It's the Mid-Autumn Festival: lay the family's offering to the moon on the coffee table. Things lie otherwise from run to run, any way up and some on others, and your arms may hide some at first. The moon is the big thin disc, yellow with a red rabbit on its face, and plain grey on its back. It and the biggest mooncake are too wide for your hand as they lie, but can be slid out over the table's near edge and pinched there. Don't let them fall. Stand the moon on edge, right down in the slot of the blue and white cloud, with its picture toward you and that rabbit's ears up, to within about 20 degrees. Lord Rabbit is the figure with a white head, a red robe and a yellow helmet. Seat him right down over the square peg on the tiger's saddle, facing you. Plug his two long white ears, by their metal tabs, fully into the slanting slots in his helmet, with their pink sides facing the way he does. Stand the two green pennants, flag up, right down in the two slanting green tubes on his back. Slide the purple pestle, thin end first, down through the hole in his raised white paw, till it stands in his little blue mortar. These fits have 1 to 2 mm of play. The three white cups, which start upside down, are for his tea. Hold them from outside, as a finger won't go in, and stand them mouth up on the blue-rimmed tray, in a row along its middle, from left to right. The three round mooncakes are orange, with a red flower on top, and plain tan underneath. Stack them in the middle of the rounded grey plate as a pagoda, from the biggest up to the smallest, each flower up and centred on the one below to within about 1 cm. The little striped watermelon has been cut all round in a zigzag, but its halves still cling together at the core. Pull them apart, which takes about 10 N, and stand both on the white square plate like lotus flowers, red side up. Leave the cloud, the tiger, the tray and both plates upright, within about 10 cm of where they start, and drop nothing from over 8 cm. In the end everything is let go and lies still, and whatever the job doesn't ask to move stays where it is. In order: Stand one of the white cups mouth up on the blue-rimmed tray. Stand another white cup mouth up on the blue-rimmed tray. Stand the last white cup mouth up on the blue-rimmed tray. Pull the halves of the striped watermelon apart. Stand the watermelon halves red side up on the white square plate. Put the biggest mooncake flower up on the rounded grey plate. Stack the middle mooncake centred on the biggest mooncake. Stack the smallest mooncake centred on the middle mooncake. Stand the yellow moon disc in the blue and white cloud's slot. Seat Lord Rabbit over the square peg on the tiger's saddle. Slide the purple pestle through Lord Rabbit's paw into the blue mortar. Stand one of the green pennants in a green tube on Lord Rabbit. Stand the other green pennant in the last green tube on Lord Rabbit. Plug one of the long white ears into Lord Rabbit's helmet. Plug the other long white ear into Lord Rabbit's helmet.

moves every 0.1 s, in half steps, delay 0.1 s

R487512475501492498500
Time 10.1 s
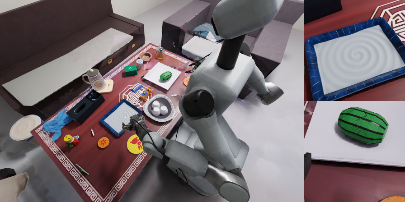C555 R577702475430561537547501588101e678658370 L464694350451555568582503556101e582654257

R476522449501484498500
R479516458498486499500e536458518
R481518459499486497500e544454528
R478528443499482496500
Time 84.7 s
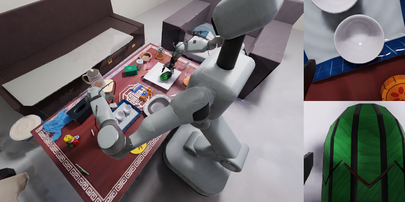C555 R533745493456583467440499580098e637643478 L424726365500600500559500419084e466628288

R497514495
R495512496
R495512496
R497512497e498514493
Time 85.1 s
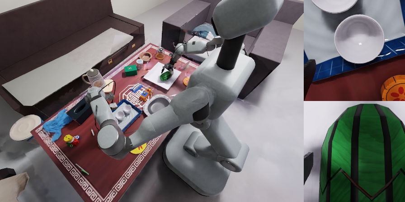C555 R532747492456583467440500580098e636645477 L424726365500600500559500419084e466628288

R497512497e500514494
R495510496
R498504499500502500465
R499502502500502500465
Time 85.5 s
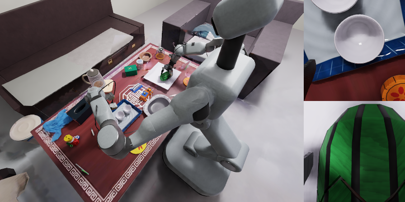C555 R532749492456584467440500580089e635647477 L424726365500600500559500419084e466628288

R502500501500502500475
R501500503500502500484
R499500502500500500484
R500498500500500500484
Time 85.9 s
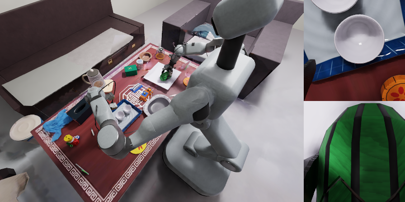C555 R532749492456584467440500580080e636646477 L424726365500600500559500419084e467628287

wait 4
R500486500 L519494514507498492500
R500472500 L539490529514498483500
R494458494499500504490 L550488536517498480500
R487450488496498507490 L555488538519496479500
R491468489 L533492523512498487500
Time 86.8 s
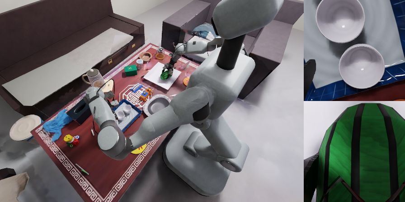C555 R532743490455583466441500580080e638644477 L434723372514598513561502421084e467629286

R490468486496498507490 L533494523510498486506
R487460475491498508490 L551488539517496480506e501496496
R489464480493498508490 L539492529513498485500e499492497
R486466471490496512490 L537494524513498485500
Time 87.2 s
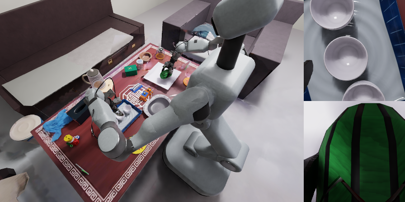C555 R530736487452579463440501580080e640643477 L442720378524594522563502422089e468629285

R485460460487496515490 L550488536519498479500
R486466464488496511490 L540494527514498483500
R486468464488496513490 L540494527513496485505
R481462459485496516490 L551488539517496480505
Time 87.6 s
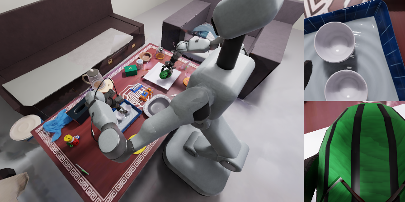C555 R528730480446571455438503578080e642643476 L451717386536587534565503424091e468630284

R486470462488498513490 L543492530514498483500
R486468464488498513490e510514488 L542492532516498482500
R484460457485496516490e508518488 L553488539519496479500
R483464461487496515490 L543494530514498483500
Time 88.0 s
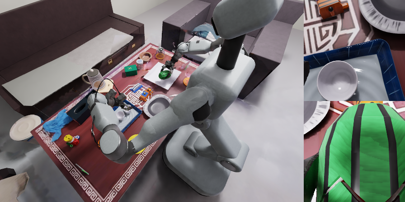C555 R525723472440560447436505577080e643644475 L461714393547576545568503426094e469632284

R483468461488496513490 L547492531514498483505
R481460454485496516490 L553488539517496478505
R483466459487496515490 L547494529514498481500
R485468460488496513490 L545494531514498483500
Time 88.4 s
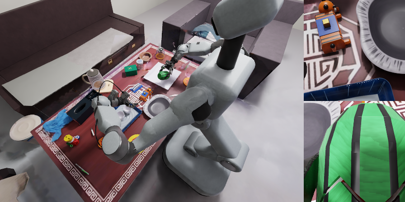C555 R522717464437549441434506575080e644646473 L471711400555564554569501427098e470636284

R483460455485496516490 L551488539519496481500
R485464460487496515490 L546492533516498482500
R485468460488496513490 L547494529514498481500
R483460455485496516490 L551488539517496478500
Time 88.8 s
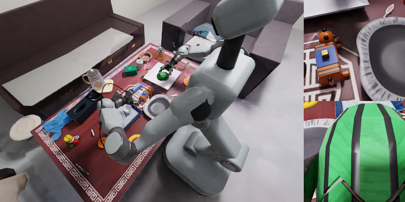C555 R520711457434538435432506573080e644649472 L479708407561549562571501429098e472640285

R483464459487496515490 L547494531514498483500
R485466460487496515490 L547494531514498483500
R483458455484496518490 L551486539519496479500
R485466460487496515490 L547494531514498481500
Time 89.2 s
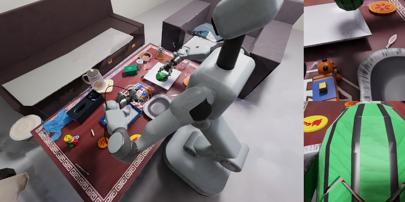C555 R516703448432523430430506571080e644651471 L489704415566531568572499431098e473646287

R486466462488496513490 L546496529512496481500
R485462462487496515490 L544488534516496482500e521546513
R485464460487496515490e492528485 L547494529514498483500e525548514
R493478477491498508490e497518489 L526496518507498490500
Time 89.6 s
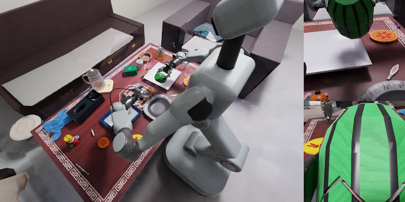C555 R514697441432512427427506568080e643655469 L499702421568516572573497432098e476653290

R493480483494500506490 L517498514507498492500
R493478481493498508490 L517494518509498490500
R492478479493498508490 L524498516507498490500
R493484483494498506490 L519500512504498493500
